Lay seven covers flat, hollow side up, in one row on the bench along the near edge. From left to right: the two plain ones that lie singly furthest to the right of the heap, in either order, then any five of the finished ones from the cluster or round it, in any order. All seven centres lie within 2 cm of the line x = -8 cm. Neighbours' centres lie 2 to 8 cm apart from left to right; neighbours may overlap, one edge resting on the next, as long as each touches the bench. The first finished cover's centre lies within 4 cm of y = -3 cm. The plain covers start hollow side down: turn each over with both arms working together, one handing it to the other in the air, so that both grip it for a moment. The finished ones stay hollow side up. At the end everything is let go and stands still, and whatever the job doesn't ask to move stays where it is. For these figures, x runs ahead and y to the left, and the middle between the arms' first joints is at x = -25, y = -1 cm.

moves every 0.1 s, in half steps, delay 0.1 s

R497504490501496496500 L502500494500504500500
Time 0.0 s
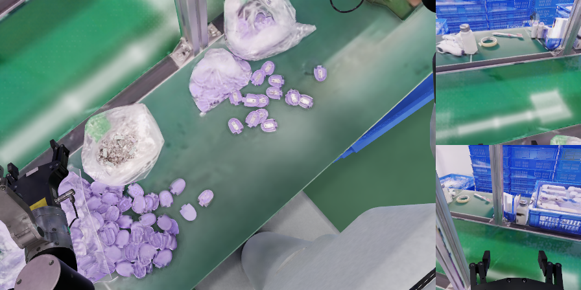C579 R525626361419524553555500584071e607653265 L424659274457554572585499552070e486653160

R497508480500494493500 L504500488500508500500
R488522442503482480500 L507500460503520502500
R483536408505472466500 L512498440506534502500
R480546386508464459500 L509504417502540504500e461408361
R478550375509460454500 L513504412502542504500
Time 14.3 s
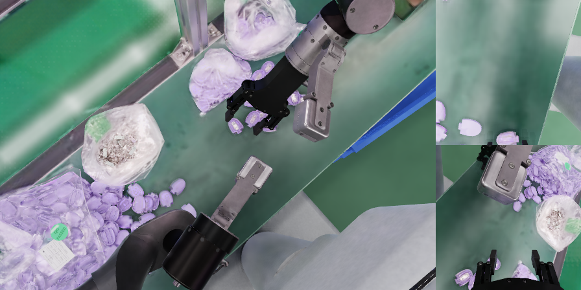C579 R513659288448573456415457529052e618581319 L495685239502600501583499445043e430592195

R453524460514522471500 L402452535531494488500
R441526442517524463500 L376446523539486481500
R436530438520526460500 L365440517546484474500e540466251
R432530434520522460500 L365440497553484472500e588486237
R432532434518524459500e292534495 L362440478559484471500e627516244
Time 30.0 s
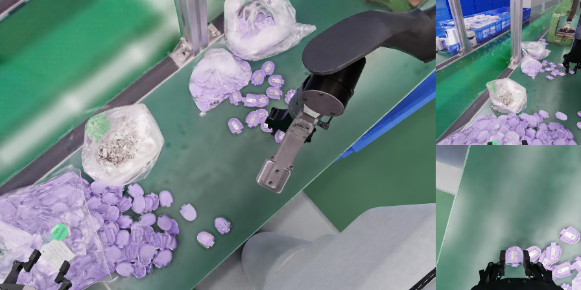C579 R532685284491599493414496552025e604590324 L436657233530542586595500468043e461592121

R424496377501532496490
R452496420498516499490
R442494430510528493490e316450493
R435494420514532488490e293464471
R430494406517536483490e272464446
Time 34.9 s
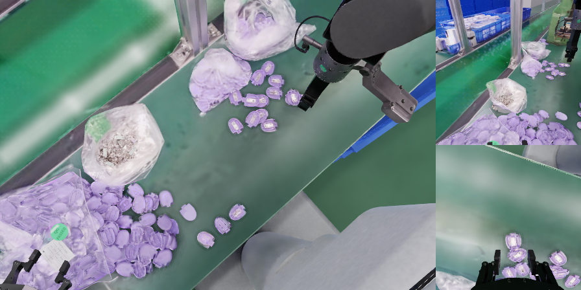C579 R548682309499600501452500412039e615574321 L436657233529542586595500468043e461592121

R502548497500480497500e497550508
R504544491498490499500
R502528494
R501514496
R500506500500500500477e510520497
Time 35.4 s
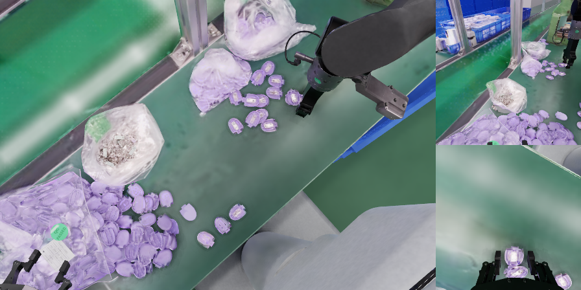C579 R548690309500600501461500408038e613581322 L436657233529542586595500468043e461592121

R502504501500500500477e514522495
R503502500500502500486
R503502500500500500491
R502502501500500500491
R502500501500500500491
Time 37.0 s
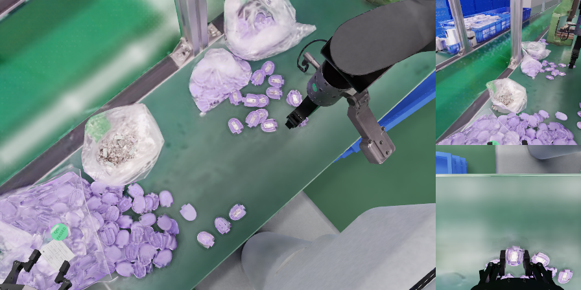C579 R541684295491599495414490449025e614585321 L436657233529542586595500468043e461592121

R447500401484596498490
R447498401488598493490
R441496399490600490490e386576520
R440496393492608487490e374614502
R446496395486574492490e386572500
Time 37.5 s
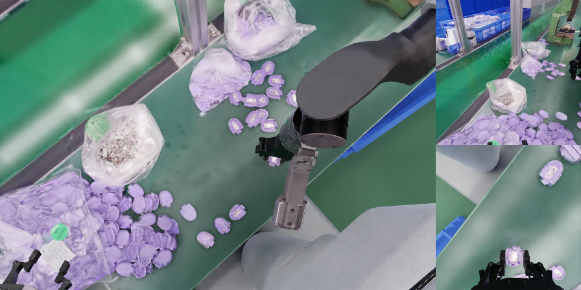C579 R528684275490599494405492530025e596594326 L436657233529542586595500468043e461592121

R465498429497572488490e332444508
R483498470506542489490e361412507
R475498477516568482490e344438492
R476502485523566479490e341450479
R484506488527564473490e335444468
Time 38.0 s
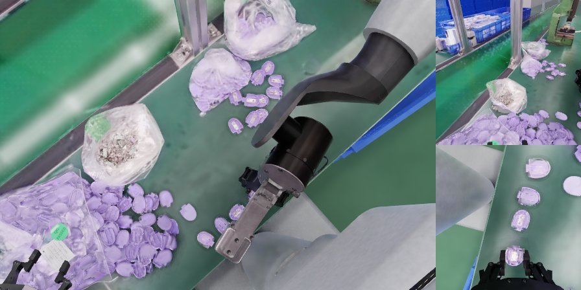C579 R521684259490599486420500559025e575596326 L436657233529542586595500468043e461592121

R496516502529550474490e352446468
R502524514529538477490e373450466
R506528522526524482490e403456470
R503528522518512489490e435466477
R495516514508502499514
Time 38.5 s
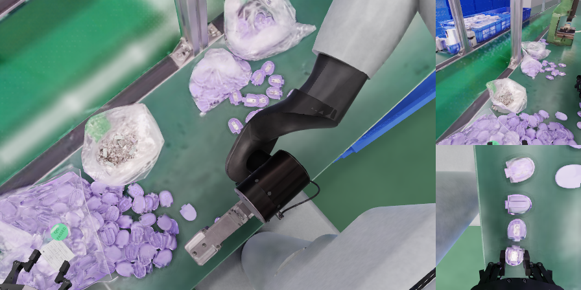C579 R521689259501600499435501576025e557589322 L436657233529542586595500468043e461592121

R496506505502500501511
R496500502502498501507e485474494
Re485474494
R496496505
hold
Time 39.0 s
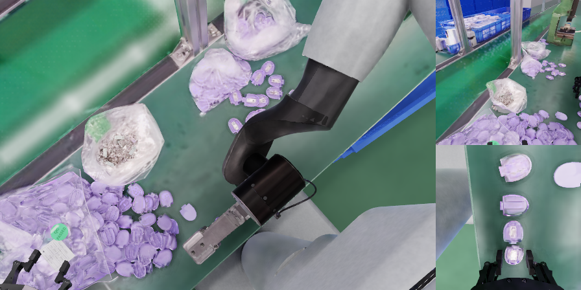C579 R521689259501600500434500575035e553586320 L436657233529542586595500468043e461592121

hold
hold
R499492502
R499486502
R494476518499502502518e504448501
R493468537500504500518e515432504
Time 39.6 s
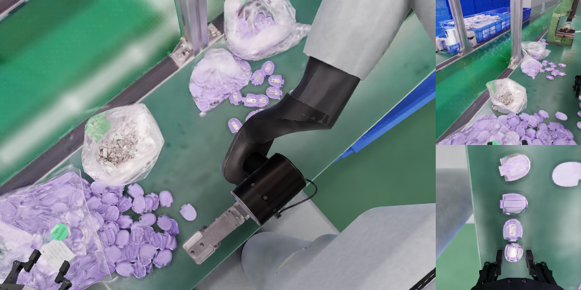C579 R521687259501600499435502576041e555582321 L436657233529542586595500468043e461592121

R480470585503506502511
R474476613502510501500
R471478630502516501500e566450514
R471478630502514501500e548442503
R476480609503510500500
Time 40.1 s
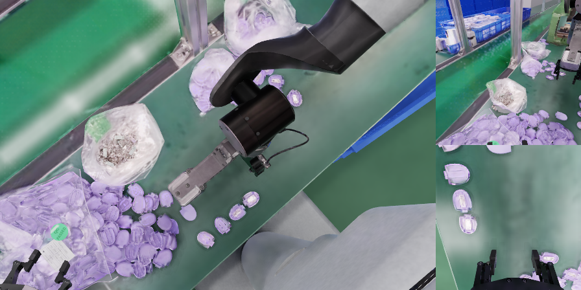C579 R515681285501600499440501580052e566571324 L436657233529542586595500468043e461592121

R482486581503510500500
R490492540
R495496516
hold
hold
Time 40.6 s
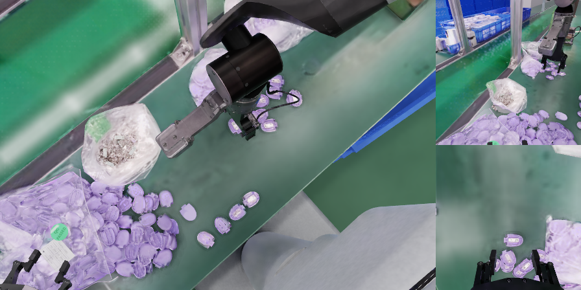C579 R513679296501600500444500583052e569566324 L436657233529542586595500468043e461592121

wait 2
R500506500500500500494
R502514501500500500494
R503534502500502500500
R504550501
R507550498498502499500
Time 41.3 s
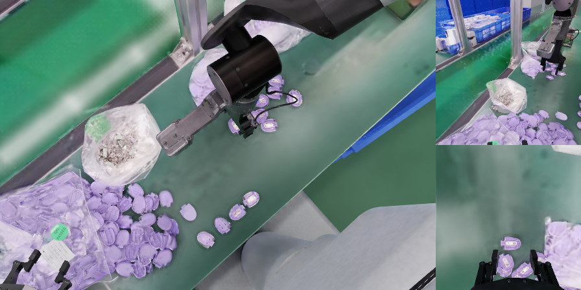C579 R512683297500600501445500583047e569568324 L436657233529542586595500468043e461592121

R505542496
R504528498
R502516497
R501508498500500500476
R501504498500500500476
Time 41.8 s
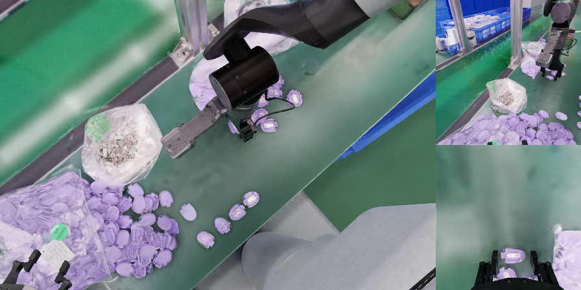C579 R513690297500600500445500584042e567573324 L436657233529542586595500468043e461592121

R502502497500500500486
R502502497500500500491
R502502497500500500491
R502502497500500500491
R502502497
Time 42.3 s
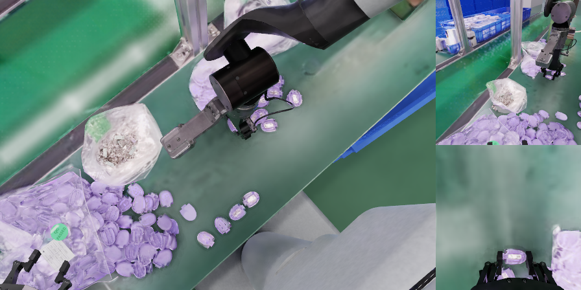C579 R513690297500600501445499584033e567573324 L436657233529542586595500468043e461592121

R502502497
R502502497
R502502497
R502502497
R502502497
R502502497
R502502497
R502502497
R502494497
R502488497
R507474483
R514462468500496500490
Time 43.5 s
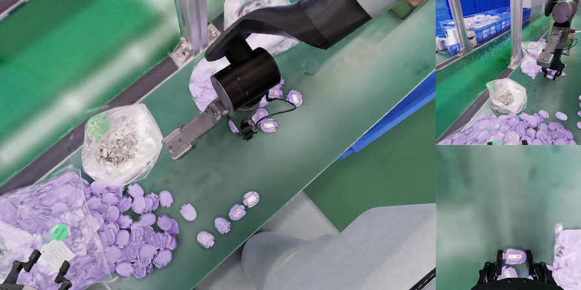C579 R514688295501600500445500584033e567573324 L436657233529542586595500468043e461592121

R530470430500490500490
R543484402500486500490
R553494385497484500490
R556496384498484499490
R540506415498488499490e451504486
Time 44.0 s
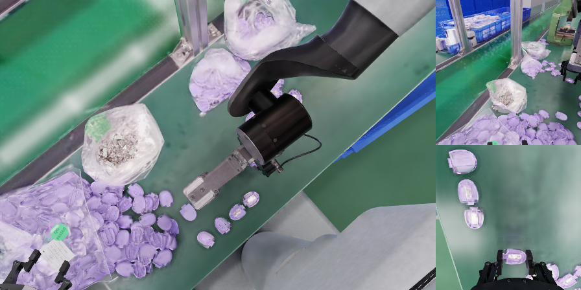C579 R523684275500600501439500579033e566573324 L436657233529542586595500468043e461592121

R522514447499490502490e455500484
R512520484
R506524495
R503520500501500498514
R500512500501500498511
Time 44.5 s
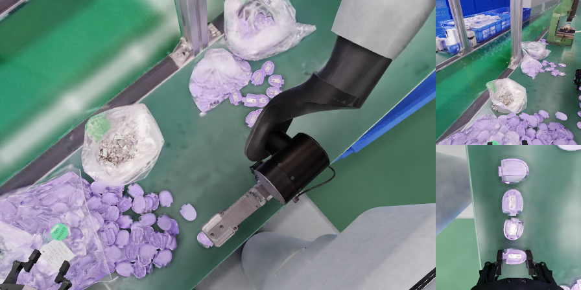C579 R528688266500600500434500575034e558576322 L436657233529542586595500468043e461592121

R498506499500500500507
hold
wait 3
R500494500
R500486500
R502474511500486500510
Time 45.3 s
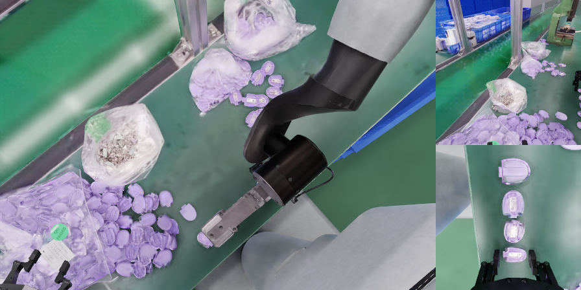C579 R528689265501600500434500575043e558576322 L436657233529542586595500468043e461592121

R501468523500472500510
R500474547502442501506
R501480566502416501500e512396477
R511480583503396500500e515384466
R516478599507382498500e525392466
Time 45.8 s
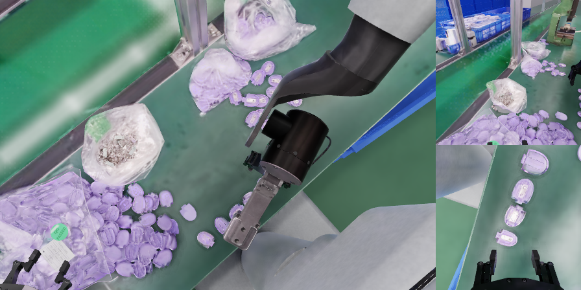C579 R526683273498600497406499534052e564564321 L436657233529542586595500468043e461592121

R522478608508374496500e556434489
R523478614510372497500e588476513
R519480606508388496500e593502522
R517484595507402498500e583512519
R506490559504446501500e556516514
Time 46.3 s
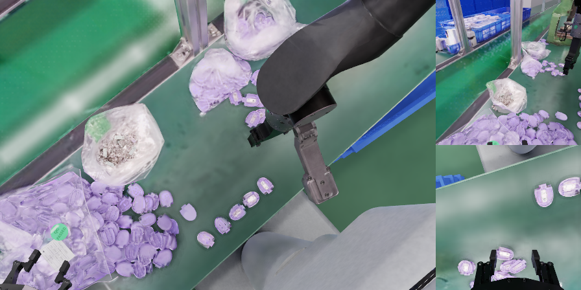C579 R529680293500600499419500442052e575555321 L436657233529542586595500468043e461592121

R501494523502486501500
hold
Re509510504
Re509510504
hold
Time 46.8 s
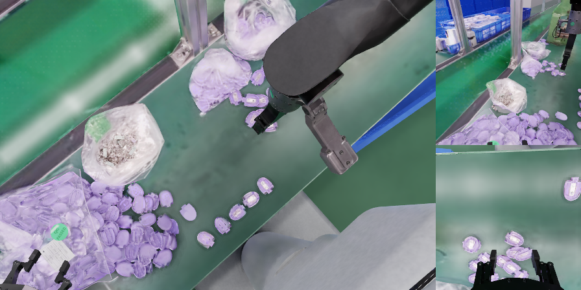C579 R530679296500600500422500437052e581557322 L436657233529542586595500468043e461592121

hold
hold
R500506500500498500494
R500512500500498500494
R500532500500496500500e507550518
R498548499500494500500e505570524
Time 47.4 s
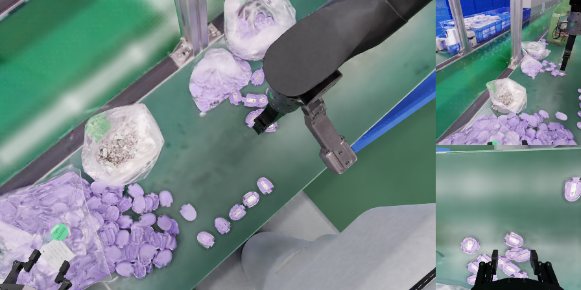C579 R529682297499600502424500435047e581561323 L436657233529542586595500468043e461592121

R502550491
R502542494
R500526497e512548511
R501514498e524550511
R502508494498500499469
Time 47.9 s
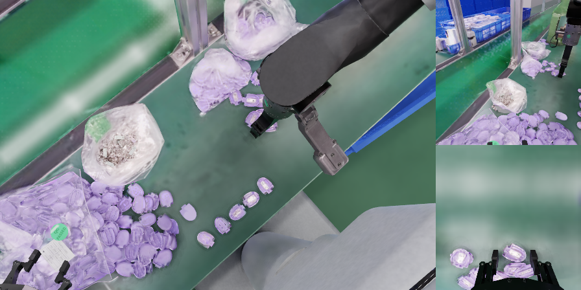C579 R529690296499600501425500434047e582572327 L436657233529542586595500468043e461592121

R502504497498500499469
R503502500500500500480e518522503
R502502501500500500485e516522502
R502502497498500499485
R502502497498500499485
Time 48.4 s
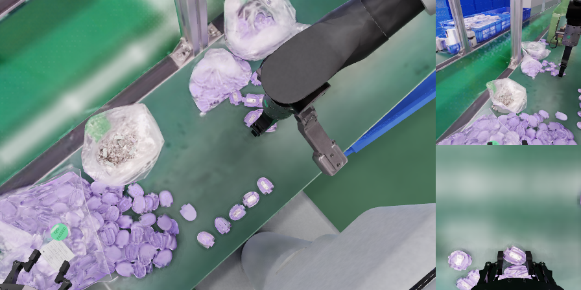C579 R529690296499600501425500434032e585576327 L436657233529542586595500468043e461592121

hold
hold
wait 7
R503494500
R503486500
R502472494502514501490
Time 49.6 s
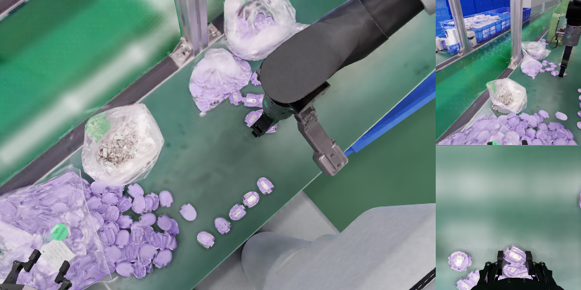C579 R529690296500600500425500434032e586576327 L436657233529542586595500468043e461592121

R502464487502530501490e534518501
R504474468500560500490e530534503
R508490449499586502490
R514496438499594502490
R515496436497596500490
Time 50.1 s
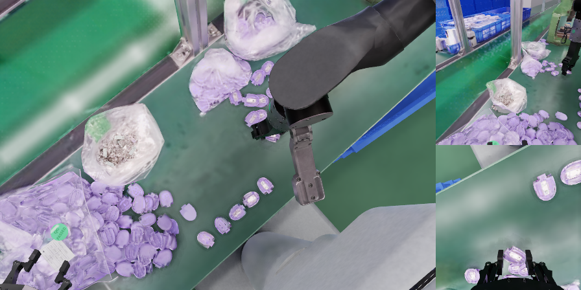C579 R530684289499600502402500482032e589581327 L436657233529542586595500468043e461592121

R513498435496596499490
R514498434497598500490
R516500442497588500490
R508500466498544499490
R507498478506560499490e444466501
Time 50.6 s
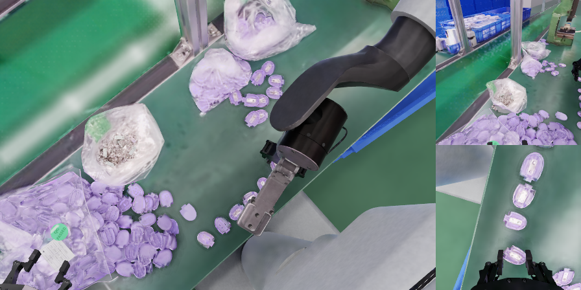C579 R533684273500600497417501555032e586591327 L436657233529542586595500468043e461592121

R507508488507556498490e456486499
R512518491508548496490e464498498
R511524498508532496490e465496497
R506528502504516498490e470492497
R499516502500504500514
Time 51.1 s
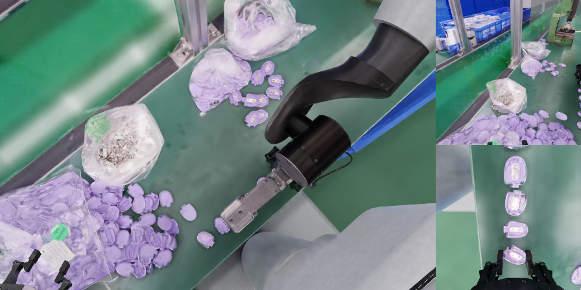C579 R535689271501600501434500575032e577587327 L436657233529542586595500468043e461592121

R497506500500502500511
R495502496499502502508e488484499
R496500495e491484498
R496496499
R498498496
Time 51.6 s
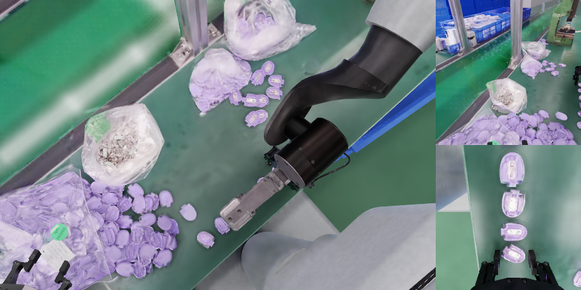C579 R535689272500600502434499575042e574585327 L436657233529542586595500468043e461592121

R499498494
R499500494
hold
hold
hold
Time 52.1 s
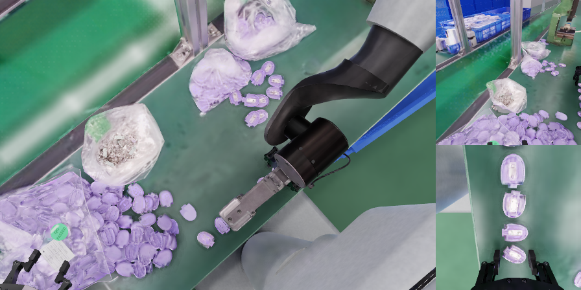C579 R535689272500600501435500576042e575583327 L436657233529542586595500468043e461592121

hold
R500492500
R500486500
R503476520500504500511e508448499
R506468539500508500511e526432499
R513470587504518501507
R522476615502526501500
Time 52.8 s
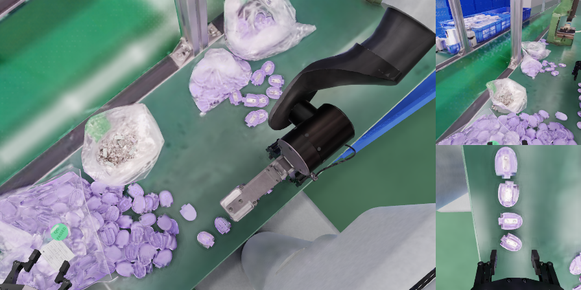C579 R536684279501600499439501579052e582576326 L436657233529542586595500468043e461592121

R528478630502532501500
R526478636504534501500
R522480615503528500500
R517484595502524501500e574512480
R508490556502514501500e553526489
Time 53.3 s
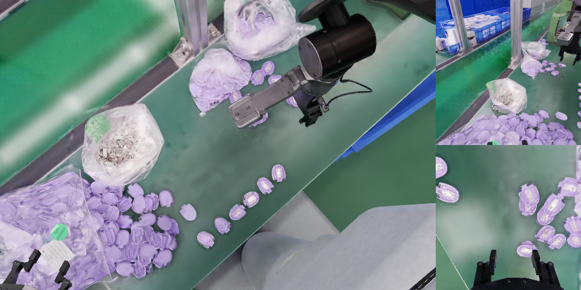C579 R543680306501600500458501591052e604569323 L436657233529542586595500468043e461592121

R505498521500508500500
hold
hold
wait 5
R500506500500500500493
R500512500500498500493
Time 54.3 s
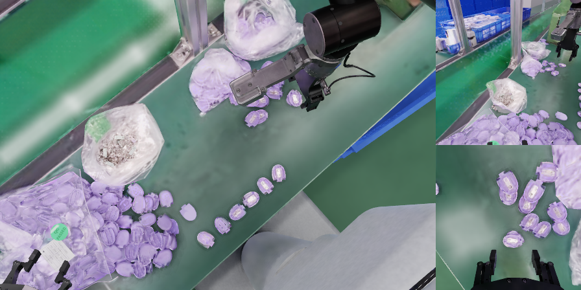C579 R544679310501600500463500593051e609572322 L436657233529542586595500468043e461592121

R499528502500498500495
R500542500500498500500e495532506
R502544497e498538506
R502540494
R501526498
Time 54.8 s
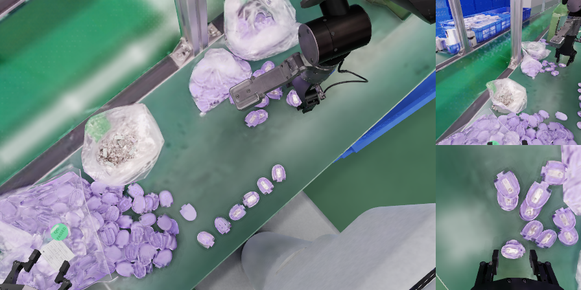C579 R544688311501600500462500593046e608577324 L436657233529542586595500468043e461592121

R501514498
R498506499502498501477
R498502499502498501477
R498500499499498502486
R498500499499498502491e506508499
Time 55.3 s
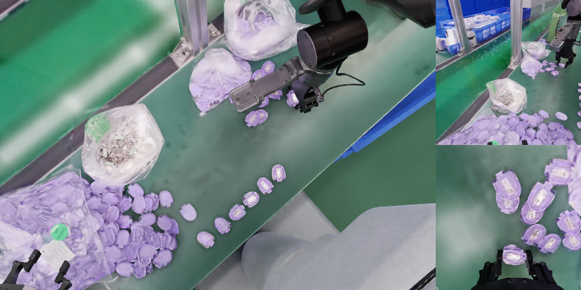C579 R544690311501600500461500592033e607579324 L436657233529542586595500468043e461592121

R500500500500500500491e506508499
R500500497500502500491
hold
hold
hold
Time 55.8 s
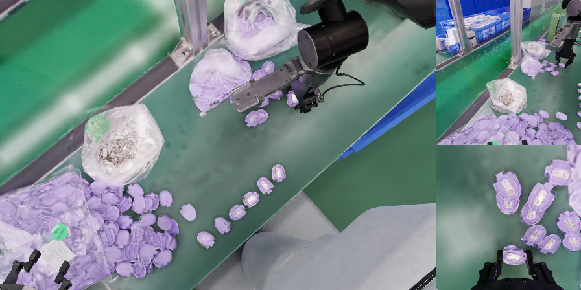C579 R544690311500600500461500592033e608579324 L436657233529542586595500468043e461592121

hold
hold
hold
R500490500
R500478500
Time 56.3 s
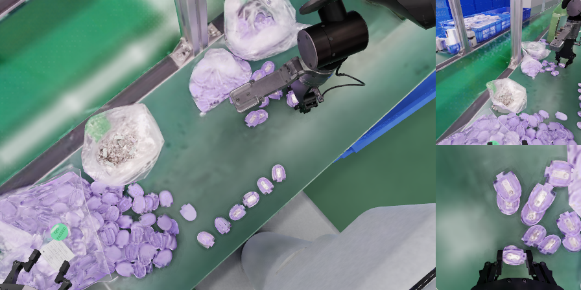C579 R544689310501600500461500592033e608579324 L436657233529542586595500468043e461592121

R498472503
R496470505
R496482505
R496494505
R499498502
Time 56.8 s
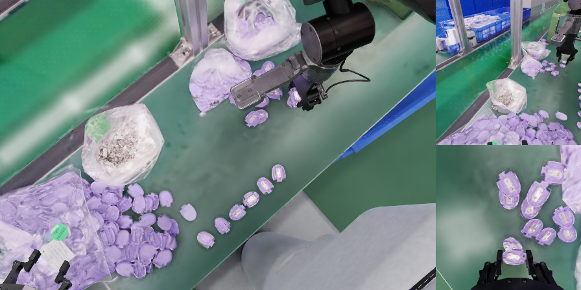C579 R544684311500600500461500592033e610578323 L436657233529542586595500468043e461592121

hold
R499498492500496500490
R497498480500494500490
R495500439500484500490
R493500402498474499490
R492500377497466498490
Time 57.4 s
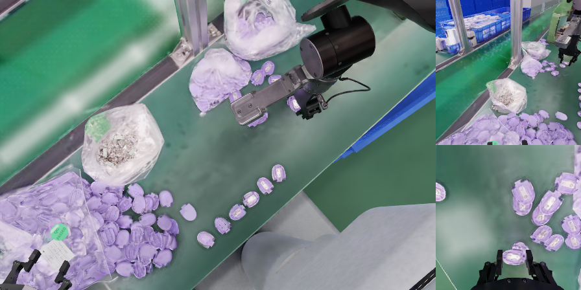C579 R543684303500600501454499589033e607578324 L436657233529542586595500468043e461592121

R488500374498464499490
R488506402496472499490
R487514433496480499490e428508509
R496520465500490500490e446498505
R507524480
